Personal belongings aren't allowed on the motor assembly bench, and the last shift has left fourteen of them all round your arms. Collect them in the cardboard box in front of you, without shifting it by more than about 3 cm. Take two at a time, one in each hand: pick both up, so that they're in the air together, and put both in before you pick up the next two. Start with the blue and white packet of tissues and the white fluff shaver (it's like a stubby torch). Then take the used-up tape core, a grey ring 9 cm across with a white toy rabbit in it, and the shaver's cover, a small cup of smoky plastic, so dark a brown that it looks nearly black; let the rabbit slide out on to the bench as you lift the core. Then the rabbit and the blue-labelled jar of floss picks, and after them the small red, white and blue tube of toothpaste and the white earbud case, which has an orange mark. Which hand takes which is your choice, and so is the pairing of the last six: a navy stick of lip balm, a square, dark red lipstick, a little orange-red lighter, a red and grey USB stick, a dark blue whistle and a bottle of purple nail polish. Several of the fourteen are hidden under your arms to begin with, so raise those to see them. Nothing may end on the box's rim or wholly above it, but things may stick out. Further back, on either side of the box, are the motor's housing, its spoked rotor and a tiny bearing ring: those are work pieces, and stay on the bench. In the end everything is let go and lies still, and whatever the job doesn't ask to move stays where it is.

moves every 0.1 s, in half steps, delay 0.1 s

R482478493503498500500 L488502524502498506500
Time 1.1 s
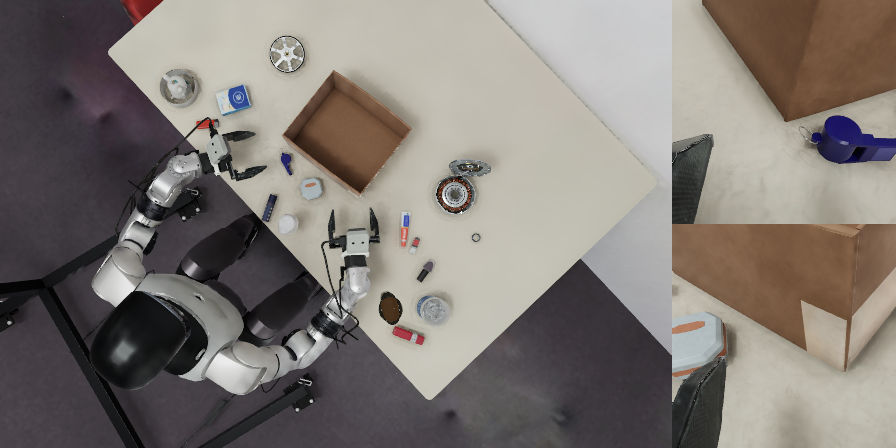C587 R509780271495525597600504505083e481769191 L456782305592527529534483408082e388769255

R467454485508498501500 L476504545502496513500
R453434480511498502500 L465506563504494519500
R452426478512498499500 L458506568503492520500
R451430477510498500500 L459506565501492522500
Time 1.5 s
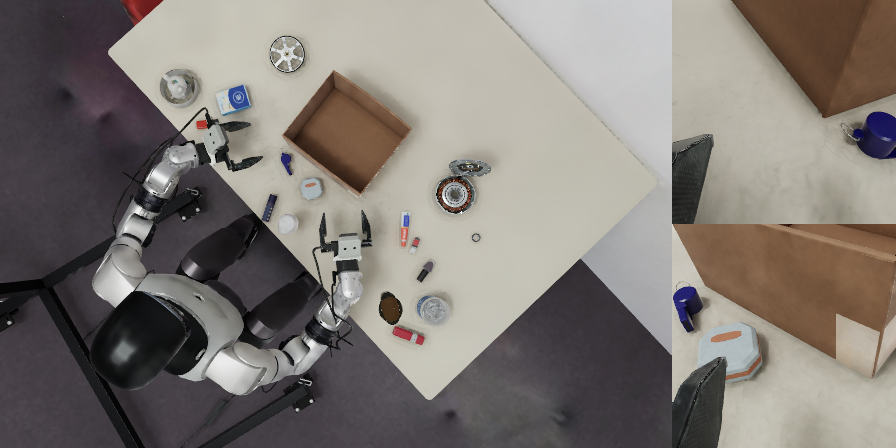C587 R502773268492520598600506507083e478770187 L452782314588535531537488408082e388766260

R442444476507498500500 L454506566501492522500
R434456474 L451508566501492524500
R429462475504498499500 L452510563501492524500
R427478475502498499500 L453512557501490524500
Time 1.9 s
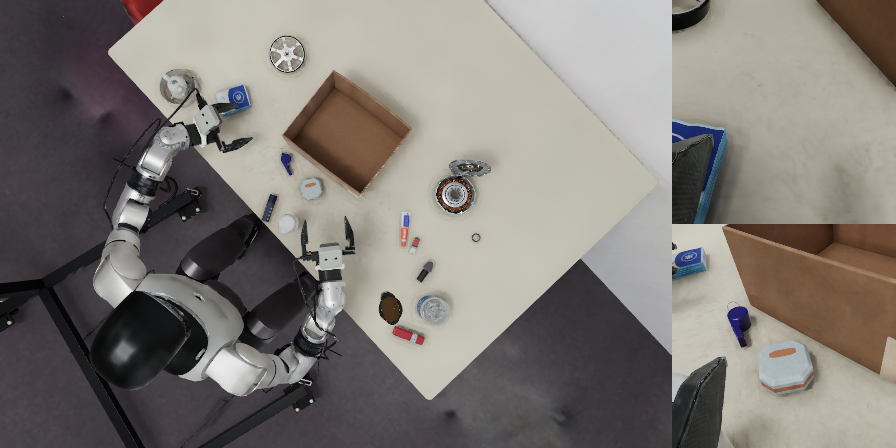C587 R491764264491517598600505508083e474772182 L444783325582546535542494409082e388761267

R424492474499500498500 L452516553499490526500
R421504477494500499500 L452516550499490526500
R430524487486502495500 L455518543497492527500
R446542495481506491500 L462520533496494525500
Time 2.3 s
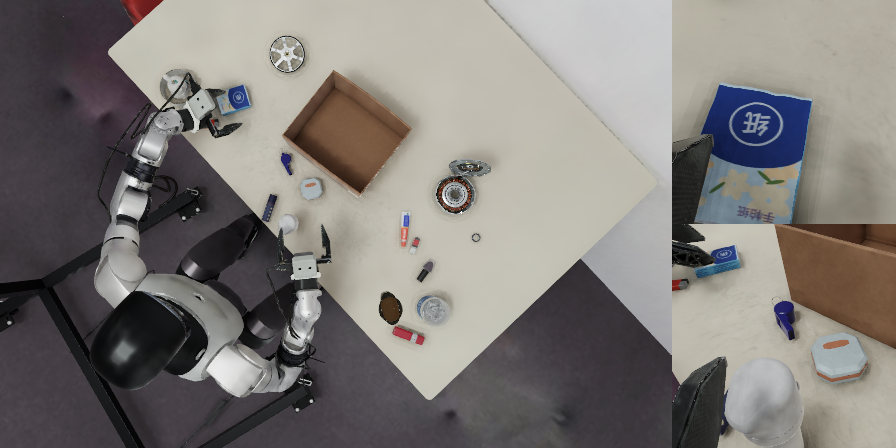C587 R478764260491519598600505508083e468773178 L437786333572558538547500412082e390755272

R459552498478510491500 L469518525495494524500
R472540499485508493500 L477512519496496515500
R485532506490504497500 L488516514499496508500
R496530511493504498500 L497518512
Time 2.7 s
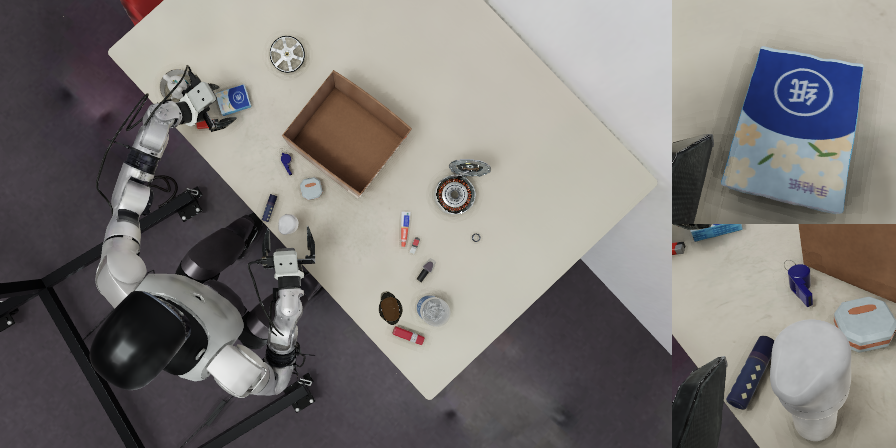C587 R473771260496528596600502504083e466774177 L434789336565566538548502413082e393752274

R501530514494504499500 L504518512
R500526513494504499500e506500505 L506514511
R500520513e508498504 L504512509
R497520510 L504508509
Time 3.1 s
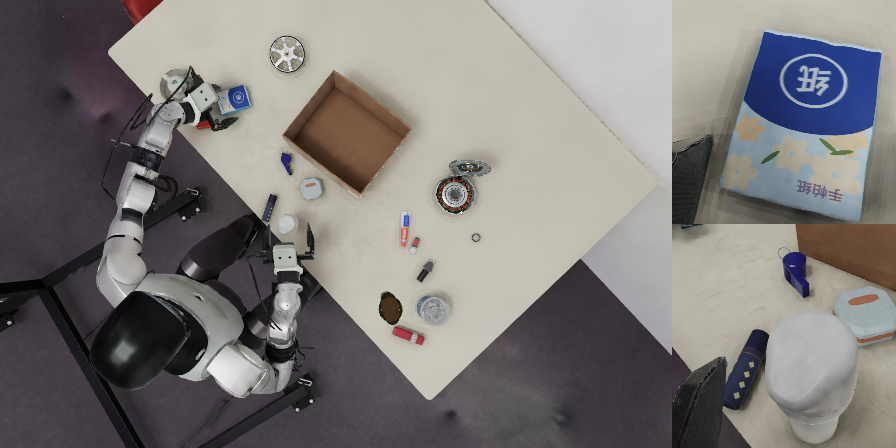C587 R473775262498531595600500501083e466774178 L435793337565566538549502413082e396751275

R494520509496500501500 L504508509
R496518508 L504508509504498502500
R498516507 L503506508
R500512503 L502500506
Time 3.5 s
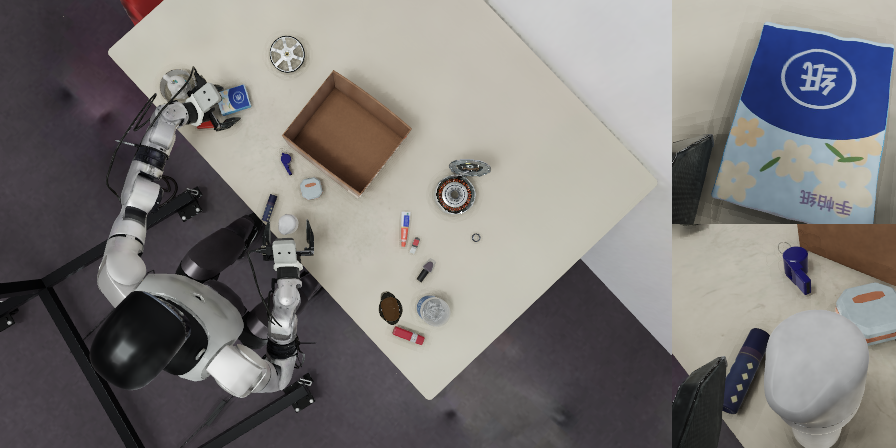C587 R472777264497532595600502502083e467774179 L435796337564566539550503413082e398750276

R501506502 L502494506
L501494504
L501494504
L501494504
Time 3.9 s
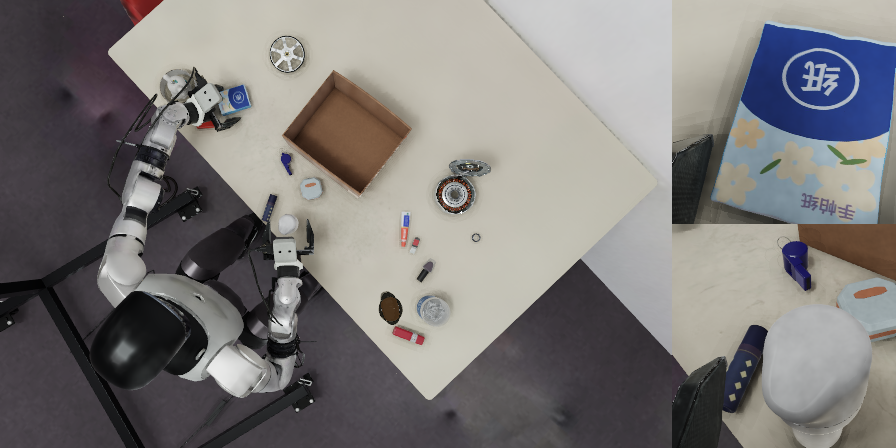C587 R473777264498533595600502502083e467774179 L436796337564566539550503413082e398750276

L501494504
L501494504
L501494504
L501494504
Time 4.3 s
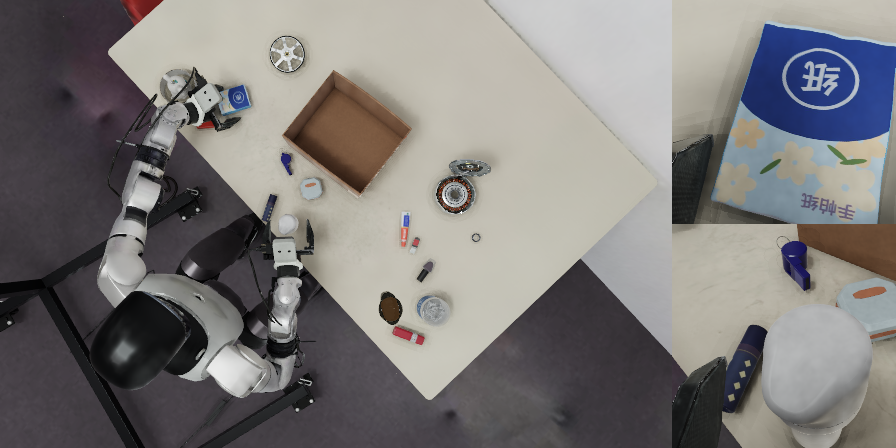C587 R473778264498533594600501502083e467774179 L436796337564566539550503413082e398750276

L501494504
L501494504
L501494504
L502496503
L500496503
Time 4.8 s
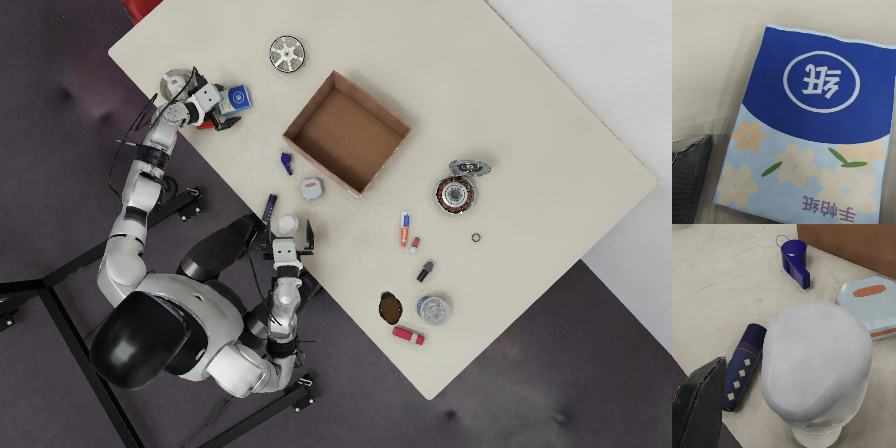C587 R473778264498533594600501502083e466774179 L436795338564566539550504413082e398750276

hold
hold
hold
R497500500500502500460 L499496506500500500460
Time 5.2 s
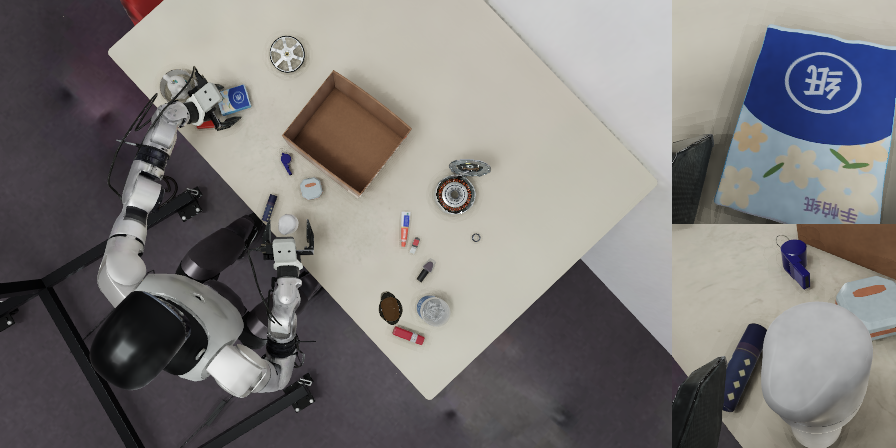C587 R473778264498533594600501502083e466774179 L436795338564566539550504413082e399749276

R494500499500502500460 L499496508500500500460
R494498499500500500460 L496500505500500500460
R494498499500498500460 L494508499498500501460
R497498500500498500460 L500504497500502500460
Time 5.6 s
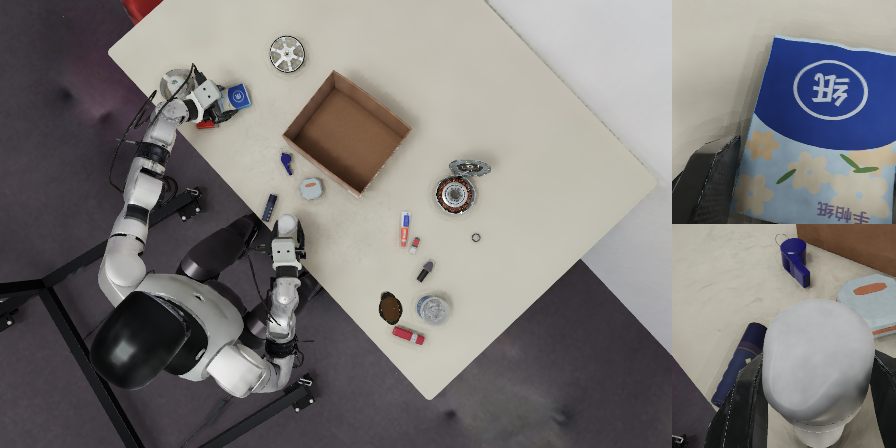C587 R472778264499533594600501501044e466774179 L435794339564566540550504413060e400747277

R497498500500500500460 L499504498498500501460
R510472517507500502460 L518482504
R521446535512502503490 L534460509499498498490
R538414551521504505490 L556438511498496497490
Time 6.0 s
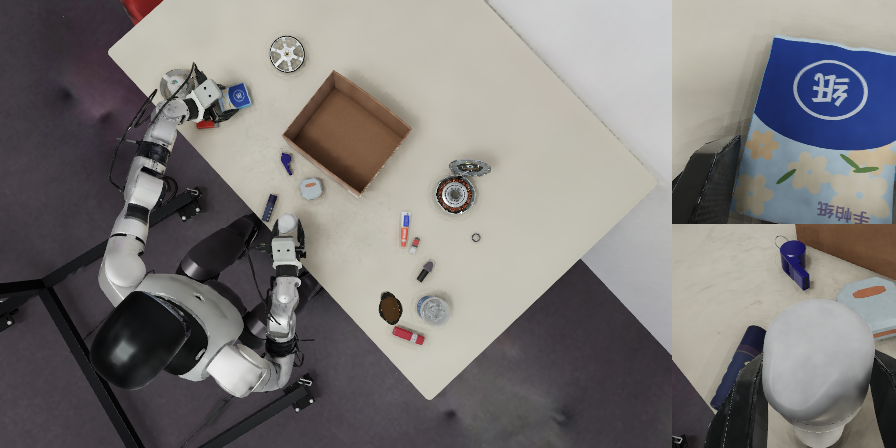C587 R474774267500530595600500500044e467774183 L438791340564566540550504414060e402745278

R544406557522504509490 L568428512499494496490
R552402561521506512490 L581420505499494496490
R555402561518506514490 L582424499499494496490
R559408563515508517490 L586430491501494494490
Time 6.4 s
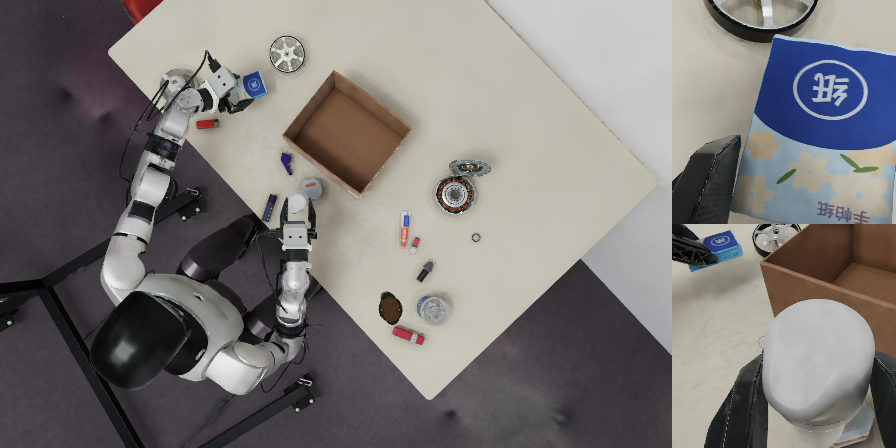C587 R482756278501516599600505498044e473772199 L451778342564564542553503415060e408740279

R566414566511512519490 L590432483501494494490
R568444565503514520490 L579448479501494494490
R564468560497514522490 L572450477501494494490
R564484557494514522490 L565456477501496494490
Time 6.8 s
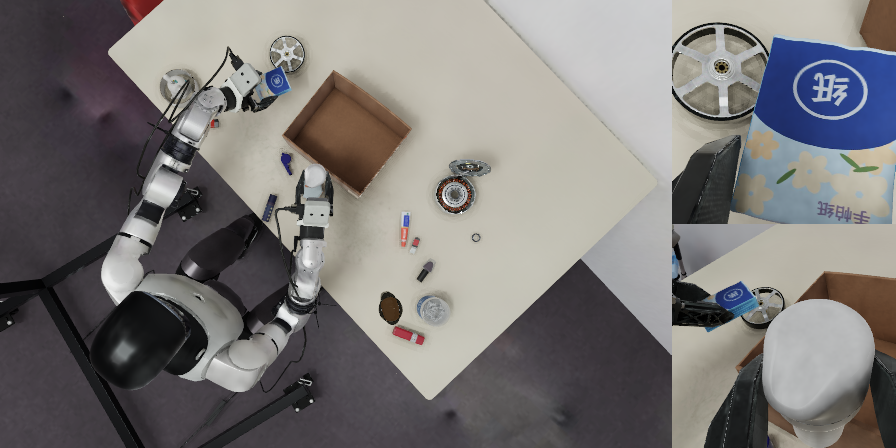C587 R493745290508513599598515490044e477765213 L465768339564562546556503417060e415736278

R543488538496508515490 L547466483
R546498538493512515490 L548472477499498496490
R551504542490514517490 L555476470
R557502547490518517490 L566470461498500494490
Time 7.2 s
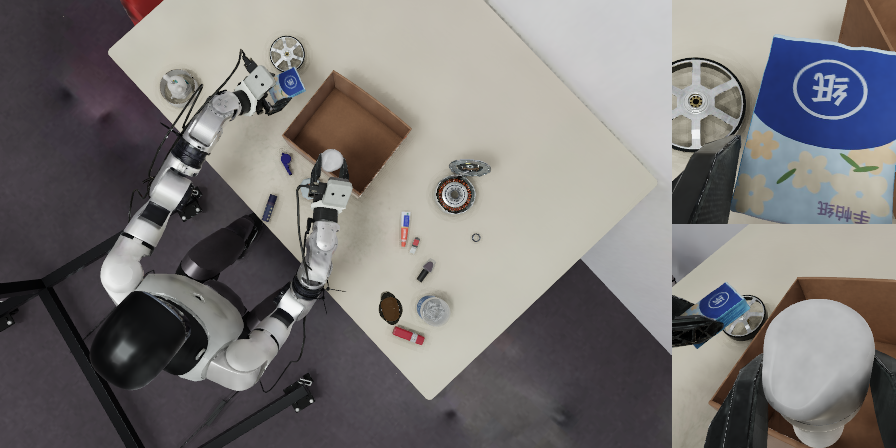C587 R500746297512520597595525483044e479759220 L474764335564561546557502418060e420733276

R555512541487518520490 L566472459501498494490
R550518538487518520490 L564484455499496496490
R544518532486516518490 L566480451
R536522525486516518490 L560492450496496495490
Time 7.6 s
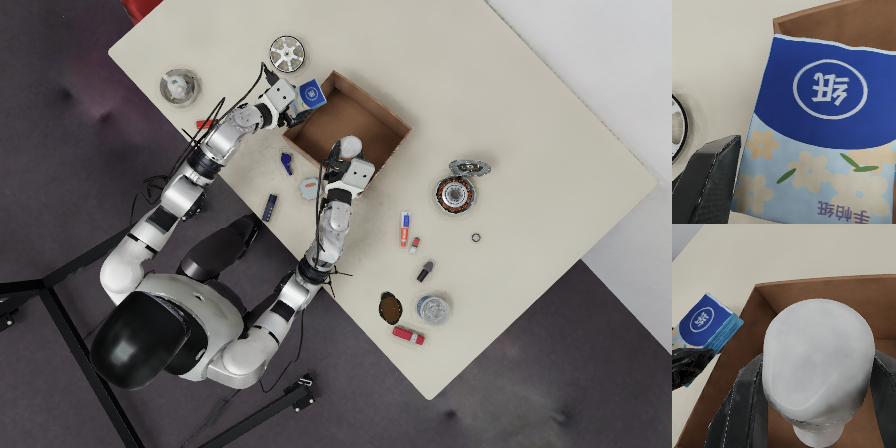C587 R509751304520532593589533469044e480751226 L485761328565560547559500419060e426733272

R530526520485516516490 L560500446495494496490
R527524517486516515490 L558504444495494496490
R517532513485514516490 L542524452493490498490
R509534508486512515490 L526542461492488499490
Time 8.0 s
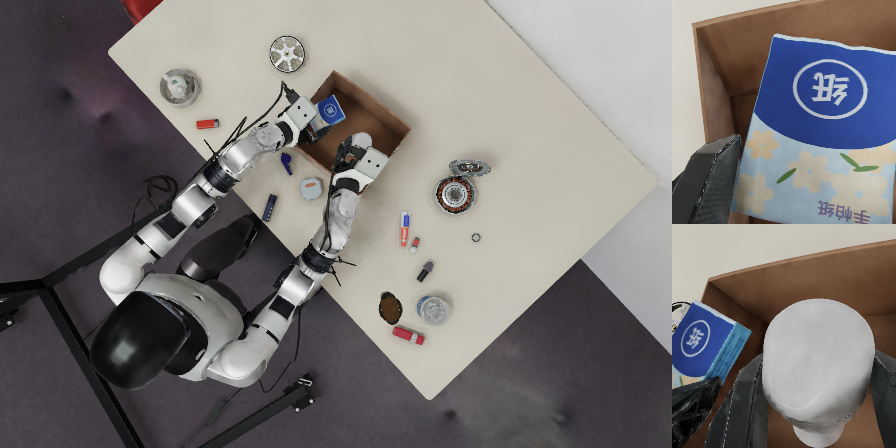C587 R513759306524546586582538457044e480745229 L494764319563561548562497422060e431734268

R505532506488512514490 L521544467492488499490
R502512509493508508490 L517526480493490498490
R501506504495506506490 L507522490496492498490
R501504502498504504490 L498522494494494499490
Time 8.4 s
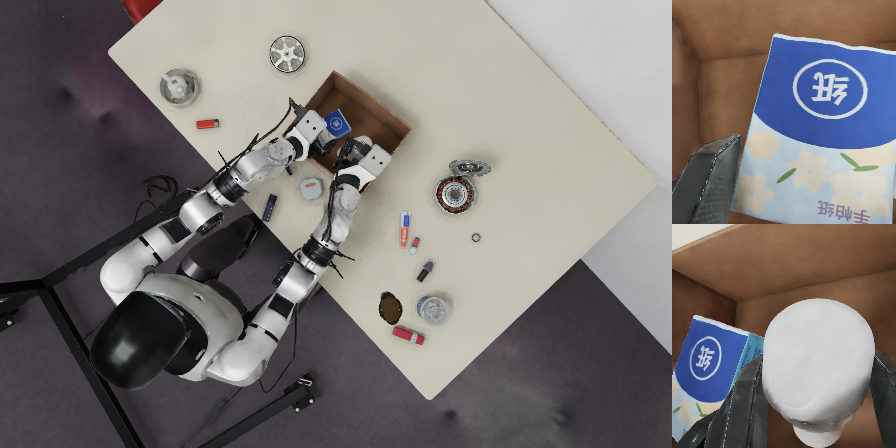C587 R514768305525556579576540448044e480742231 L495771315559564549568494427060e433737266

R501500502498504504490 L501516494496496498490
R501494504 L501512494497496500490
R501494504498502501490 L502514493
R502488506 L502514493497498500490
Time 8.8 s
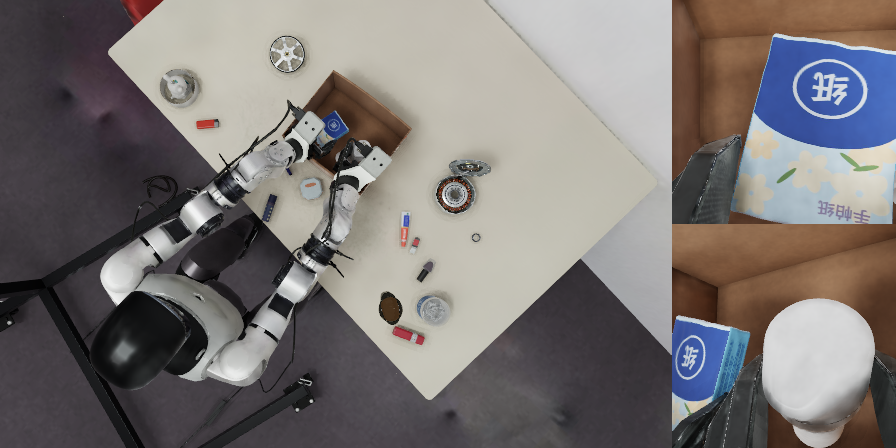C587 R513773304525560576573540445044e480742231 L494775314557566549570492429060e433739265

R502490506500502500490 L502508496499498498490
R504488505502502499490 L502510496499496498490
R504486505501502502490 L504508495
R504482505 L502508493
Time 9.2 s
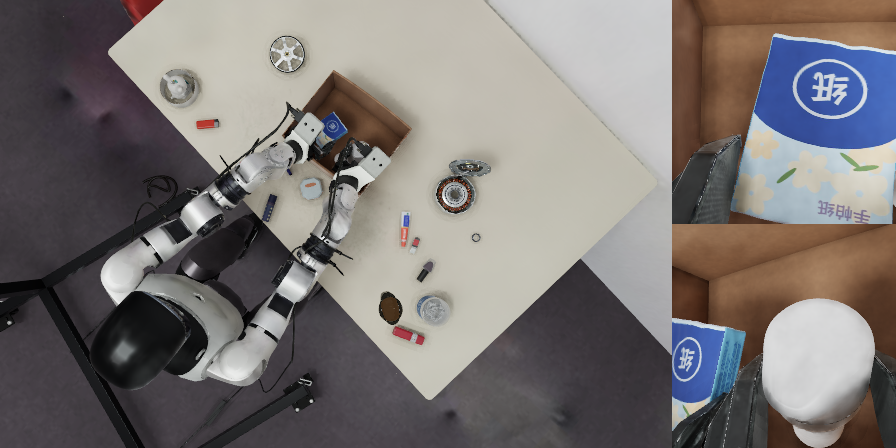C587 R513775304525562575572540443044e480741231 L494776315556565551572492431060e433740265

R504484505 L501508492
R504482505 L501510492
R502482506 L501510492
R502480506 L503510490
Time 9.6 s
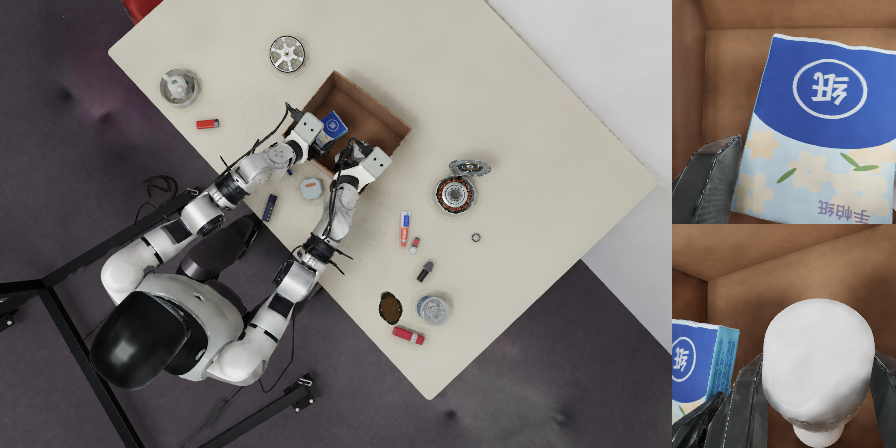C587 R513775304525562575571541443044e480740231 L494776315557564551572491431060e433740265

R502482506 L501510492
R502480506 L501510492
R502480506 L503510490
R502480506 L501510492
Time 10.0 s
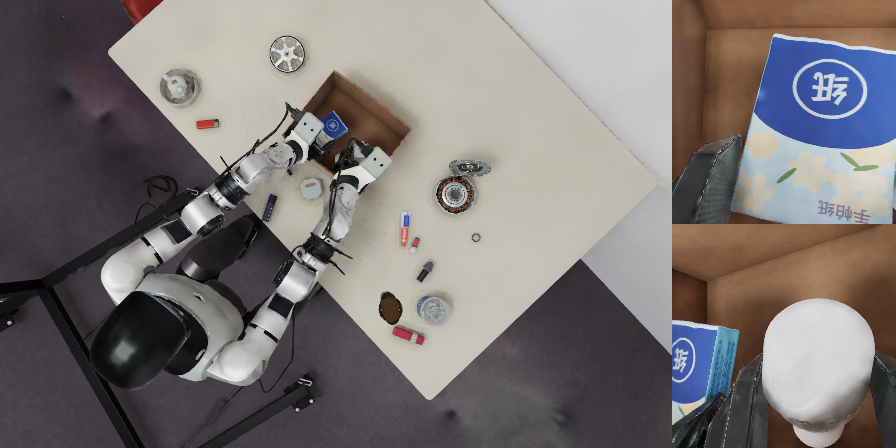C587 R513775304525562574571541442044e480740231 L494776315557564551572492431060e433740265

R502480506 L503510490
R502480506 L503510490
R504480505 L501510492
R504480505 L503510490
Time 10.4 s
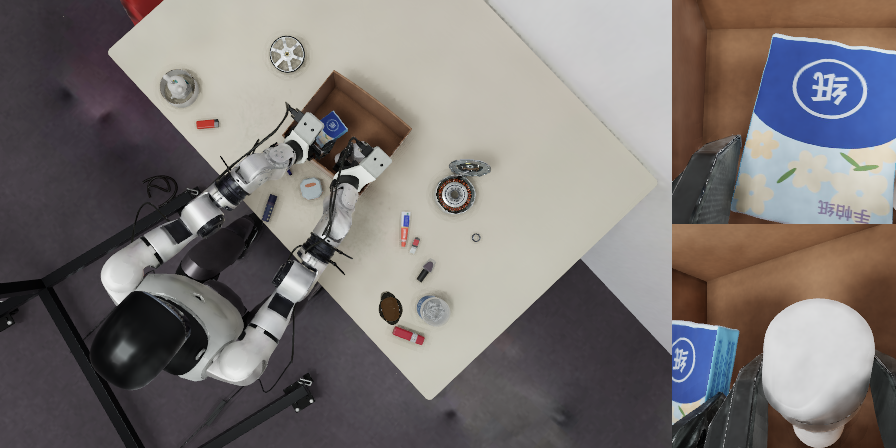C587 R513775304525562574571541442044e480740231 L494776315556564551572492431060e433740265

R502480506 L503510490
R502480506 L503510490
R502480506505498496518 L503510490497502502518
R502480506505498496518 L503510490497502502518
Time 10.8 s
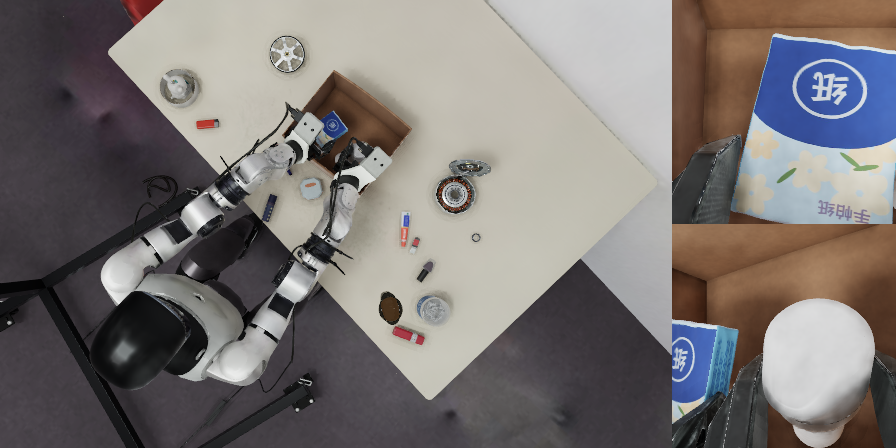C587 R513775304524562574571541443045e480740231 L494776315556565552572492431061e433740265

R502480506505500496516 L503510490496502501516
R499484506 L503510490
R499486506 L503510490
R501486504 L503510490
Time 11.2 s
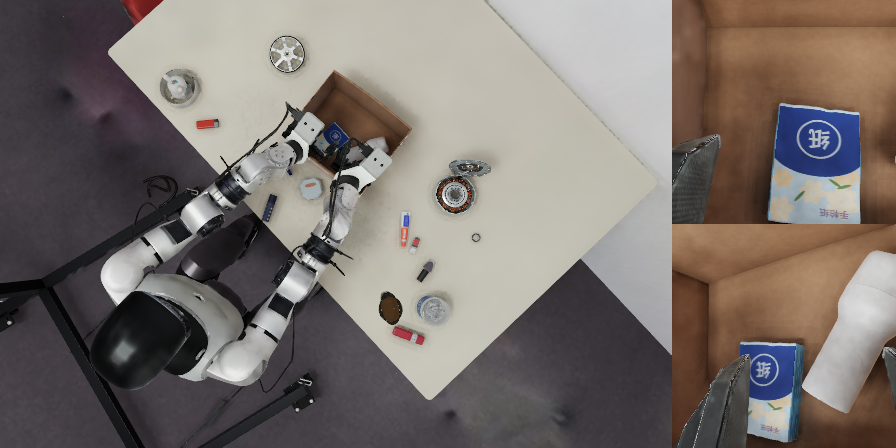C587 R514774304525561575571541443061e480740231 L494776315556565551572492431077e433740265

R497458512508492497500 L508478487498504497500
R494430519511488494500 L515448484498506494500
R498404511516478491500 L491418504498504491500
R504396499519470489500 L466400528498500491500
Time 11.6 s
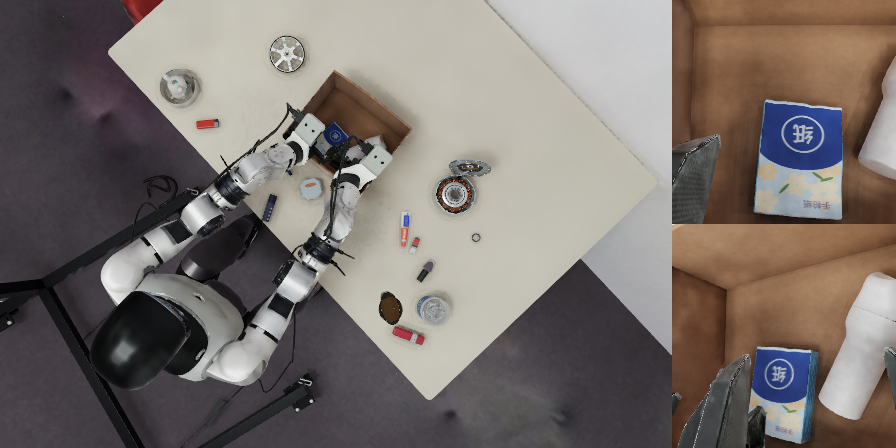C587 R513767305522558579575542449061e482739230 L494771313559565548570488430077e432740266

R517420475516468488500 L442420543500498493500
R520448460510470487500 L437452539498498497500
R523466451508472487500 L434470539498498497500
R512472469507482490500 L457480526
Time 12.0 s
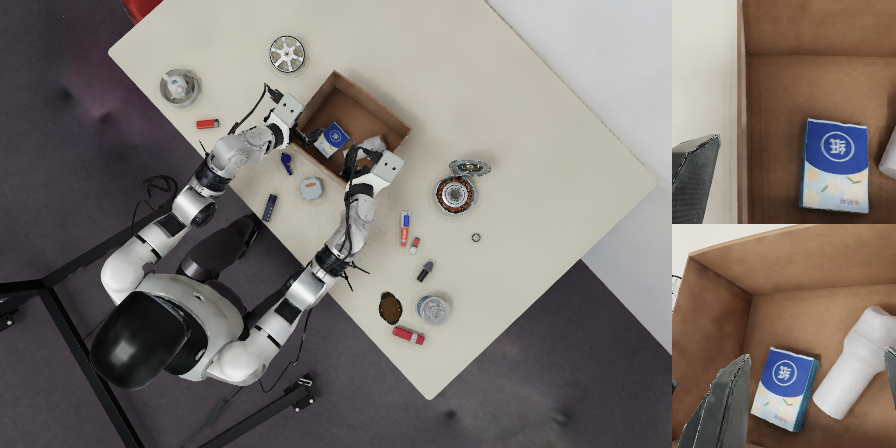C587 R518758299512551585584540464061e487739226 L483762321559565548572485432077e428739270

R513482463504484489500 L455486523500498500487
R514492455503482490500 L449490525500496500487
R524494438502480489500 L429488538500494500493
R511490462503484490500 L455486523
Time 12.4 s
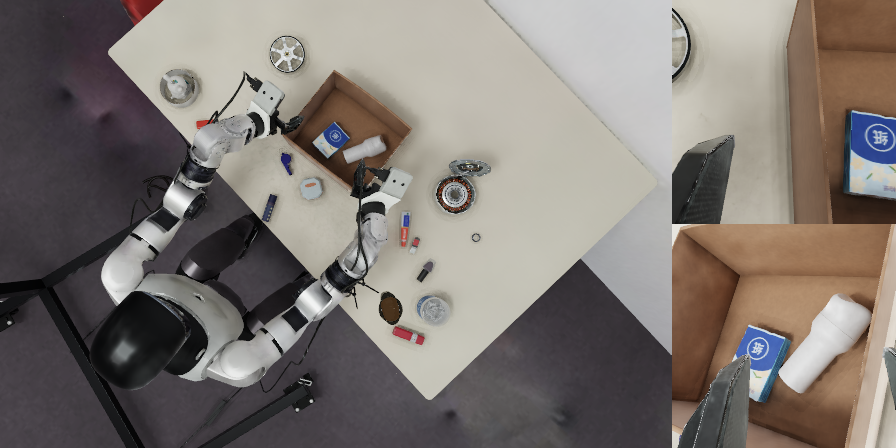C587 R523760289507551586589535471061e491742220 L473761326557566549574484435064e422740273

R506490461501486492508 L454488522502498499487
R507494452501484492508 L445492520500496500487
R519498434500484490500 L425492530500494500492
R506490461502486493500 L453490517
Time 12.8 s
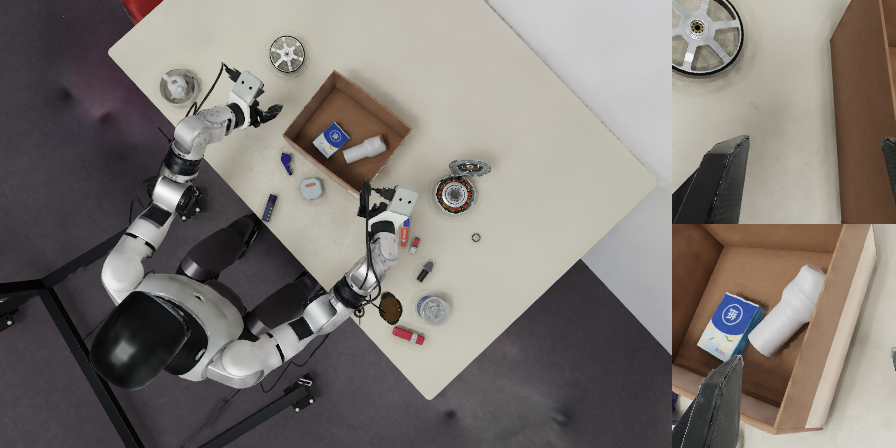C587 R526762279503553585592530477068e495745212 L462761331555567550576483438052e416741276

R503488460504486492500 L452492516502496499487
R503492450502486493500 L445494516500496500487
R513496430500486490500 L422494525500492500492
R505488459502488493500 L450492517
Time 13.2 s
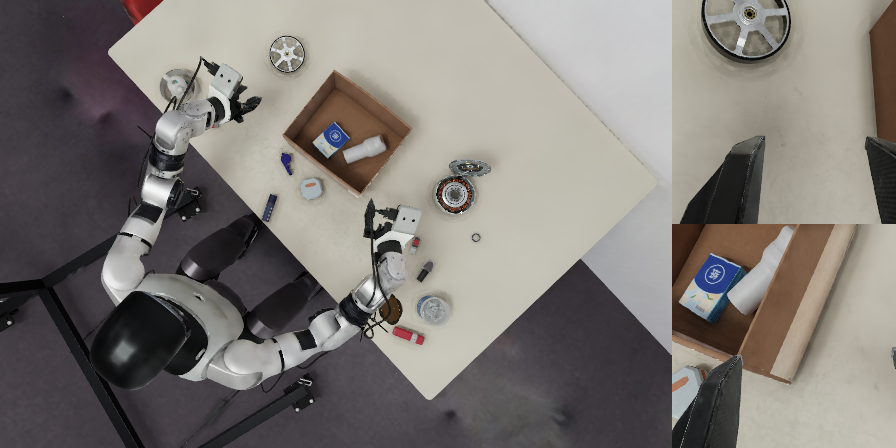C587 R528764269500555584595526483068e497746204 L451762334553568551579483441039e410741278

R503488460502488493508 L451494511500496500487
R503492450502486493508 L442494513500496500487
R509496428498486491500 L419494518501492502492
R504490455502490493500 L448494511
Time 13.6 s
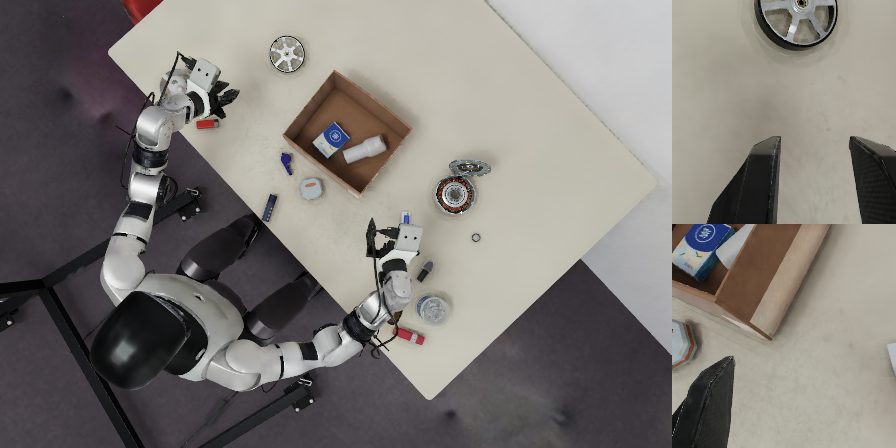C587 R529765259497557582597522489076e498746196 L440762337551569552581483444026e403741279

R502488456501490492500 L449494508501494502500e457494502
R504490448500490493500 L439496508500494500500e450492500
R509488428497488490500 L420496512501490502500
R505482456502492493500 L453496507
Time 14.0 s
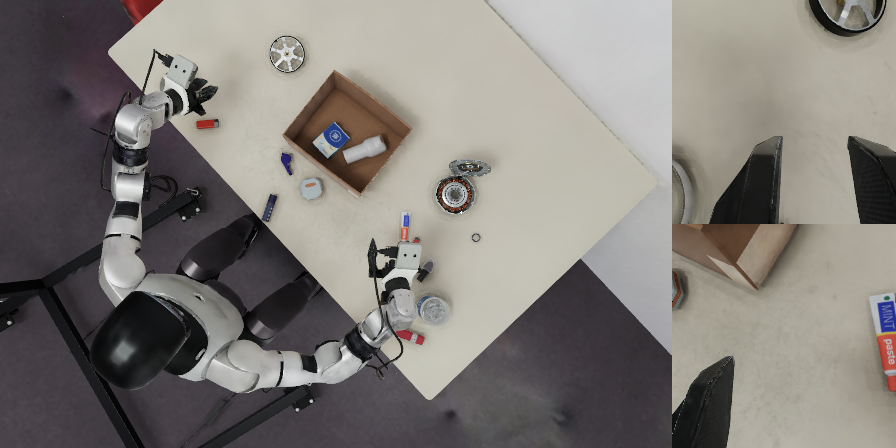C587 R530767249494562579598518494076e498746188 L428763338547571553584484448026e395741279

R505482456501492492500 L452492506502494499500
R505486446500490493500 L438494506500492500500
R508490427497490490500 L413494507500488503500
R507484452501492492500 L445492506500492500500
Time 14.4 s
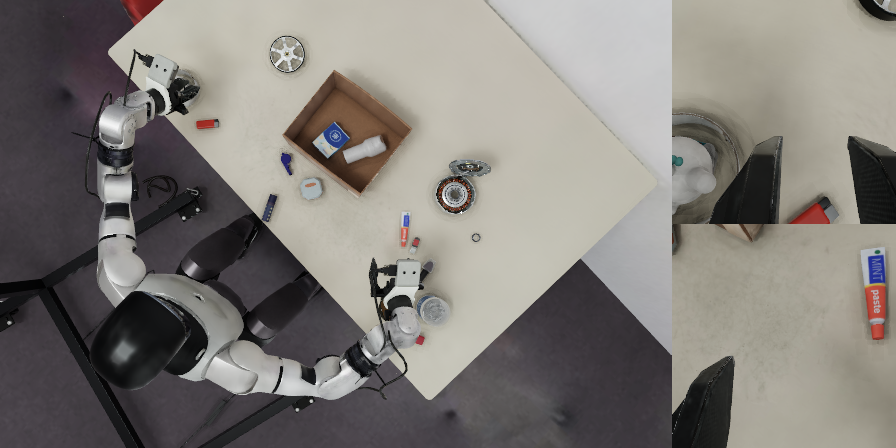C587 R530769239492566575599514499076e497744181 L418764338543572554586485452026e388741278

R506482454500492490500 L445496503501490502500
R507484445497492490500 L435502503501488502500
R510490426493492488500 L414502504501484504500e447486482
R508482454500494490500 L443494507503490500500e460484487
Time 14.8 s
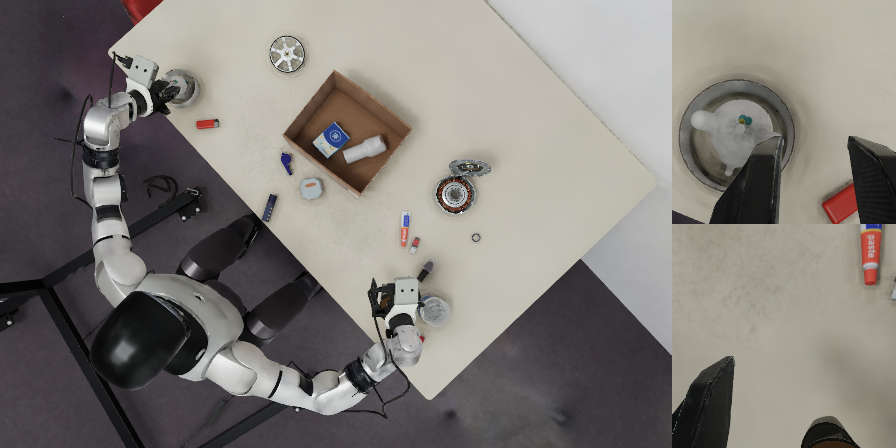C587 R530771228490570571599510504076e495743175 L406765338537574556589487457026e382740276

R510484453499494488500 L450508510503488500500
R512490446494494489500 L451528511500486503500
R515496437492494489500 L437528516502482506500
R516492451494496489500e492472476 L446514518504484505500
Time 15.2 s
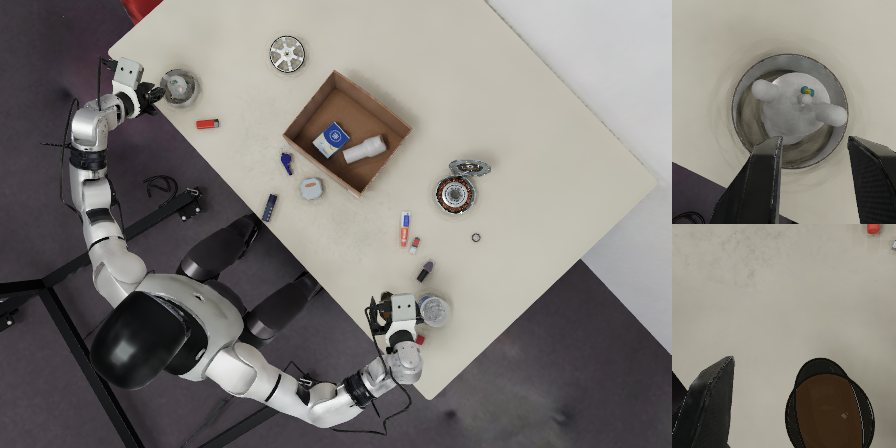C587 R530772219489574567599507509076e494740170 L399770339533575557592488463026e378740274

R515494459497498490500e492472479 L460518517504488505500
R510492470498500491500 L473518517505488504500
R508494477501500494500 L479522515505490504500
R511490482501500494500 L484518512505492504500
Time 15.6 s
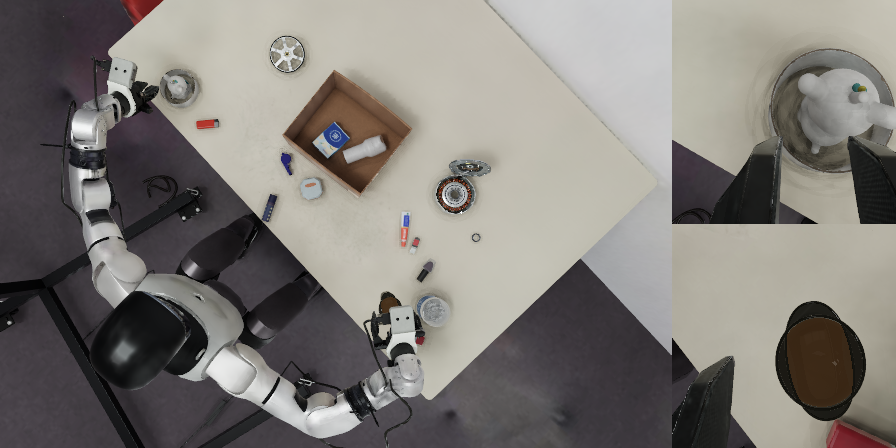C587 R530774212490578562599504511076e492738167 L395775341529576559594489467026e378741274

R514486485502500493500 L482510513505492504500
R513488483501502494500 L486510511504492502500
R511490482500502493500 L486510511502492503500
R513488483500502493500 L486510511504492502500
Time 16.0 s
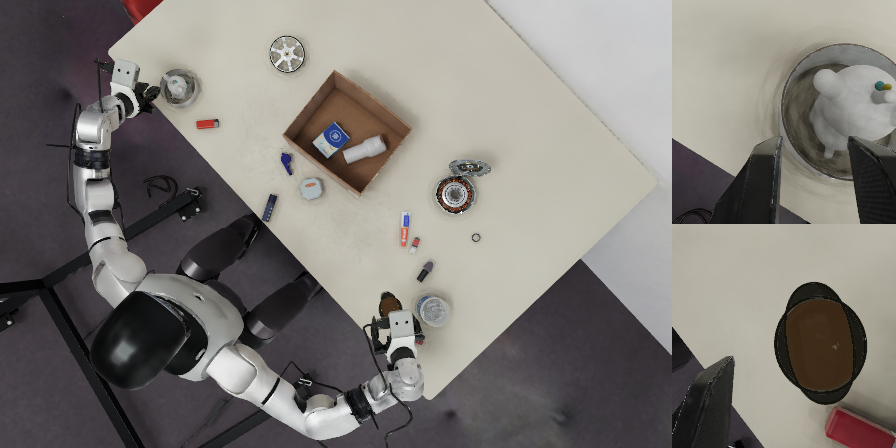C587 R531775210490578562599503512076e492737166 L395778342527575560595491469026e378743274

R514488485500502493500e498478494 L486508511502492503500
R513486488501504494500e499478496 L489502508504496502500
R509486496 L488496507
R507488500506504498500 L489494506
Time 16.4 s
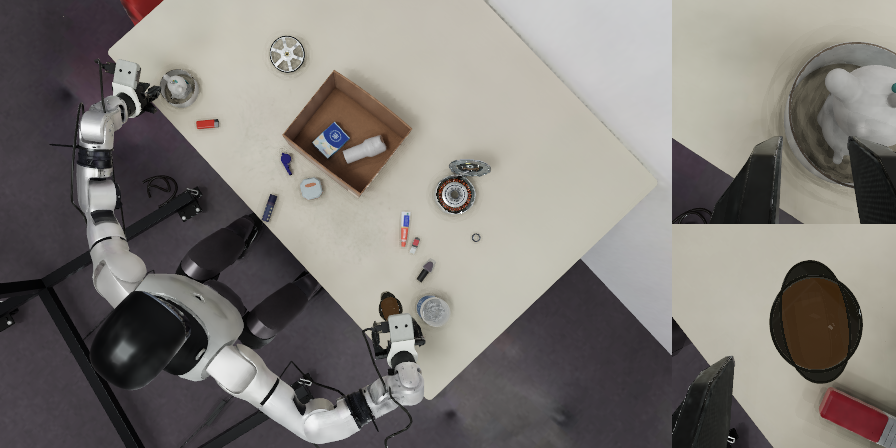C587 R531775208491579560599501512076e492736165 L394779343525575561595491471026e379743274

R508486501 L491494504
R510486500 L489494506
R510484500 L488494504
R508484501 L488494504
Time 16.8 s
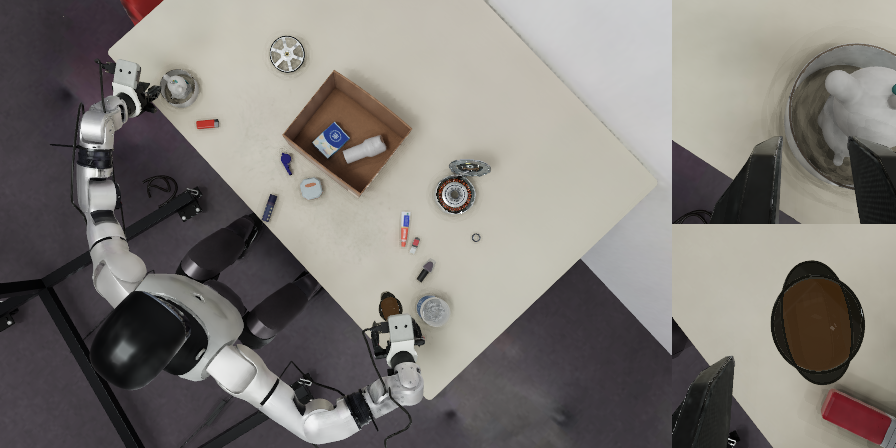C587 R531775208492579561599501513076e491736165 L394779343525575561595491471026e379743274

R509486498 L491492504
R509486498 L491492504
R510484500 L491492504
R509484498 L491492504
R510486500 L491492504
R509486498 L491492504
R510484500 L491494504
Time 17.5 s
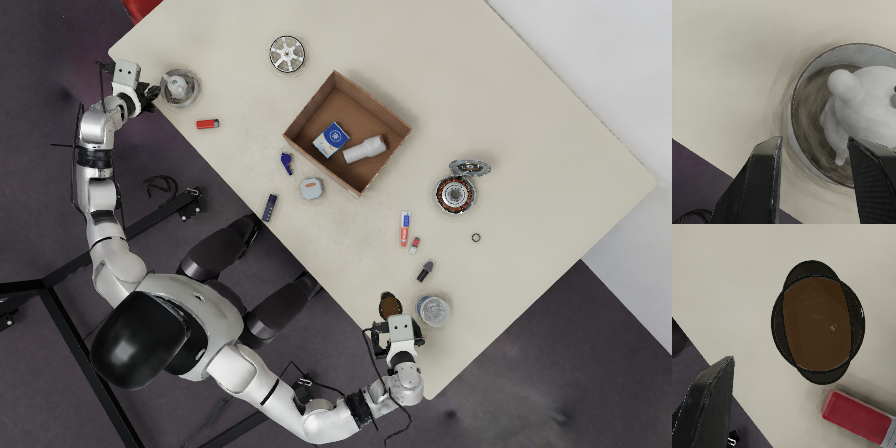C587 R531775208492579561599501513076e491736165 L394779343525575561595492471026e379743274

R509486498 L491494504
R508484501 L492494503
R510484500 L492494503
R510484500 L492494503
R510484500 L492494503
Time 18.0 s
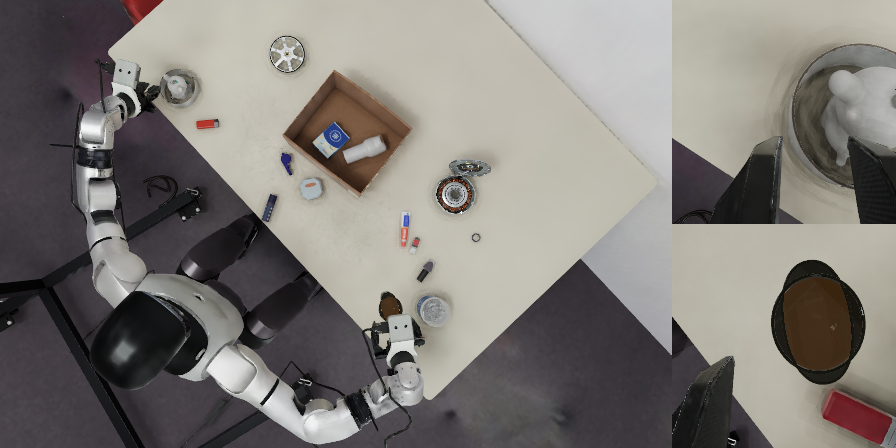C587 R531775208492579561599501513076e491736165 L394779343525575561595492471026e379744274

R509486498 L492494503
R509486498 L492494503
R506512508503506498500 L497510502500484503495
R505534516506508498500 L504524502498470504495
R503532515504506499500 L507524500497474502500
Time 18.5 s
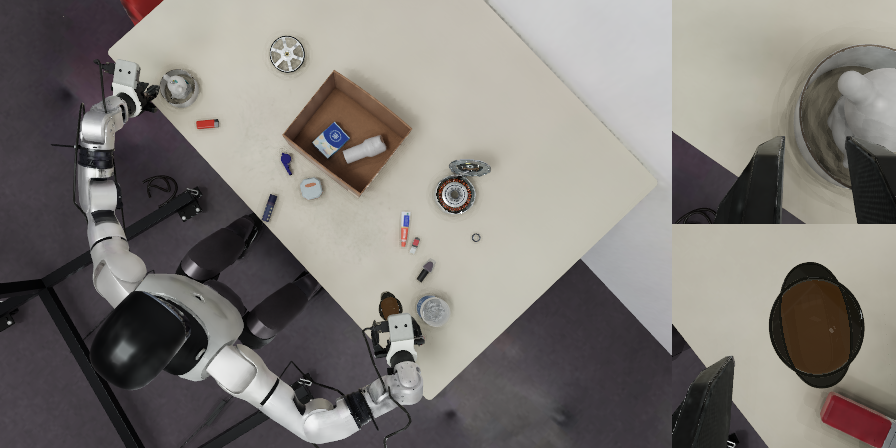C587 R531778210492578562599501511076e491737165 L394782343519576562597494479022e381745274

R507530510502506499500 L504520505498476501500
R512528509500506497500 L497518510500476503500
R510532507500506497500 L503526510498476501500
R511520502500506497500 L494518509500482503500
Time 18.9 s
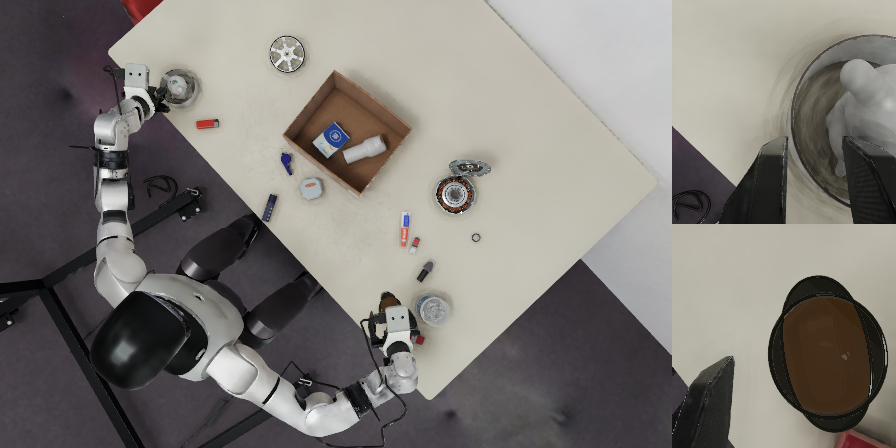C587 R530785213492577563599502510076e491742167 L395786343510577562599494492021e385749274

R510512500500506497500 L494516509500488503500
R511508502500506497500 L497516510500494503500
R511506502 L499516508
R512504499 L499518508501498502500
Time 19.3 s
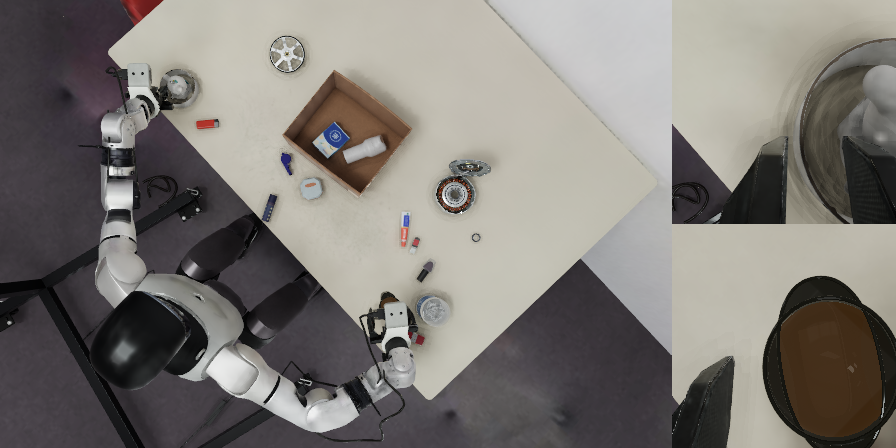C587 R530788214492578563600502509076e491744168 L395789345506578562600495498021e388749275

R510504497 L500516507
R512504499 L503514508501498502500
R512502499 L503512508
R510498497 L502508506
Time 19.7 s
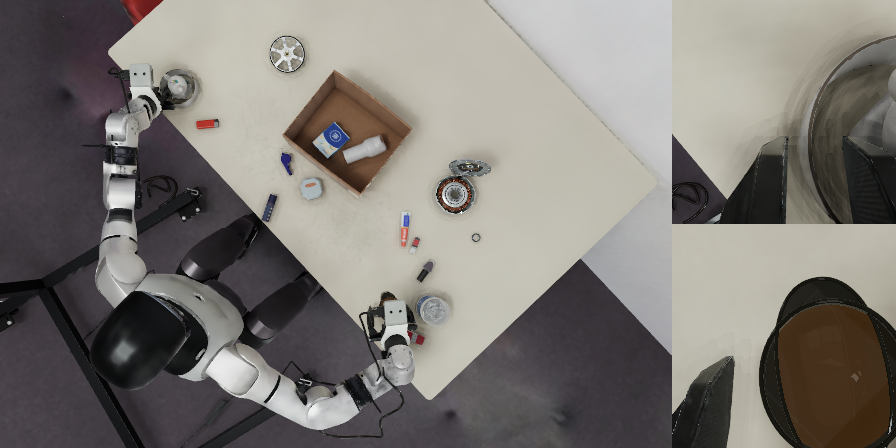C587 R530791215492578562600502509076e492745168 L395792346505578562600494499021e389749275

R510494497 L500504503
R510492497
R509492496 L501496502
R509492496 L501496502
